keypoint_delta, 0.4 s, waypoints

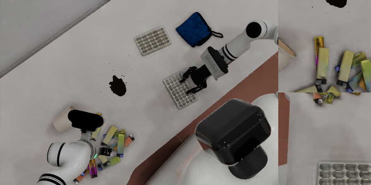R 174 1174 337, -57 76 -30, -47 -1 88, 40. L -123 1098 104, 12 98 15, 97 -8 -24, 37. Camera 1203, 0 97 26, 100 0 0

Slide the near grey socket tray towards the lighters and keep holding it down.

R499508501500501502503501493 L482528490493501507510491529
